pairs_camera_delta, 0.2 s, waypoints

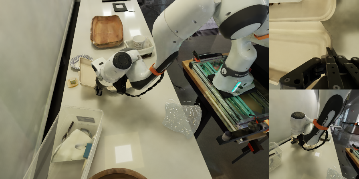R -207 -9 858, -48 28 83, -6 94 -35, 2. Camera 716, 0 -66 -75

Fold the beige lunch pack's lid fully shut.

position x=-1 y=+0 z=+1 rotation rx=+0.0 ry=-0.1 rz=+0.0 grip=+25
